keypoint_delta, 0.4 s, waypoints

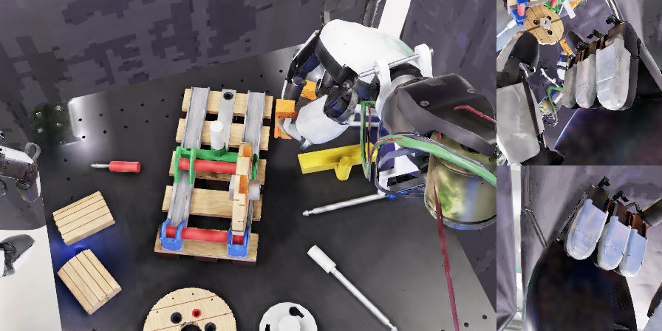R 42 522 359, -85 52 10, -12 -1 -99, 14, tips 33 89 69, 33 49 74, 25 75 6, 39 75 -6, 52 74 -22. L -213 517 233, 61 77 19, 4 -27 96, 31, tips 23 -96 69, 22 -39 72, 23 -72 9, 39 -70 -3, 56 -67 -12. Camera 698, 0 87 49, 100 0 0

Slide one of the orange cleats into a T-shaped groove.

R471487475496497482500497511t500500500 L500500500500499505499502495t500501500i500500500
